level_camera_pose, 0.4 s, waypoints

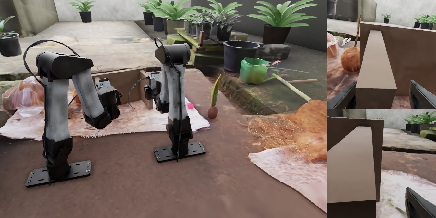R -68 407 953, -37 1 93, 93 -5 37, 60. L -278 388 822, -40 -3 91, 91 -13 40, 61. Camera 529, 0 50 87, 100 0 0
R483602488463501593593495537060 L431597455460497591591487540061

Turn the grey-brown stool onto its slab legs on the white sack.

R483604480458518589590499543066 L430600449458510590591500542066
